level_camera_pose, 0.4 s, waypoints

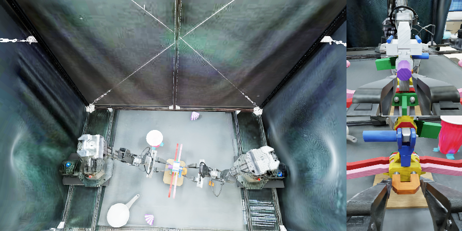R 83 1155 202, -95 26 17, 18 1 98, 39. L -9 1106 218, 99 2 -17, -17 0 -99, 19. Camera 1240, 1 90 44, 100 -1 0
R521789300405526517518501598039 L498776304599502483483500401019

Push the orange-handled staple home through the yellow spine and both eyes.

R518788301405525517517501598000 L498776304599502483483500401008
